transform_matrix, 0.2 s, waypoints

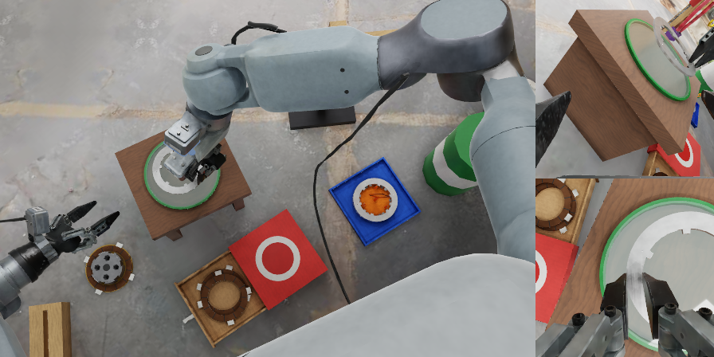R 403 60 211, -18 30 -94, 86 50 0, 14. L 425 242 200, 33 -88 -35, -57 -48 66, 101. Camera 123 30 1200, 22 -10 -97, -40 -92 0
right matrix: -0.471 0.865 -0.177 0.403 0.809 0.503 0.304 0.060 0.351 0.000 -0.936 0.211; gripper: 0.014
left matrix: 0.749 -0.573 0.332 0.425 0.023 -0.479 -0.878 0.242 0.662 0.665 -0.345 0.200; gripper: 0.101

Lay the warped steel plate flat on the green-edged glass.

right matrix: -0.472 0.864 -0.174 0.404 0.811 0.503 0.300 0.057 0.347 0.000 -0.938 0.199; gripper: 0.000
left matrix: 0.749 -0.573 0.332 0.426 0.022 -0.479 -0.878 0.242 0.662 0.665 -0.346 0.200
